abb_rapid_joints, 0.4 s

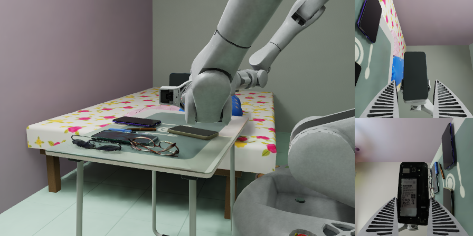R joints 0 -58 -103 -80 133 -22 55, 474 -28 130, 37 93 0, 0 0 -100, 67. L joints -7 58 114 -78 -136 21 -60, 471 54 129, 37 -93 0, 0 0 100, 81. Camera 187 941 235, 35 -92 -21, -93 -36 1
T_ROB_R: MoveAbsJ [0.0,-57.8,-103.3,-79.7,133.3,-21.7,54.5], vmax, fine, tool0;
T_ROB_R: g_MoveTo 67.3;
T_ROB_L: MoveAbsJ [-6.6,58.1,113.9,-78.0,-135.6,21.1,-59.9], vmax, fine, tool0;
T_ROB_L: g_MoveTo 81.4;

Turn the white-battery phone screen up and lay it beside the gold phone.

T_ROB_R: g_MoveTo 55.3;
T_ROB_L: MoveAbsJ [-6.6,53.7,112.5,-74.7,-137.8,22.0,-58.1], vmax, fine, tool0;
T_ROB_L: g_MoveTo 81.7;
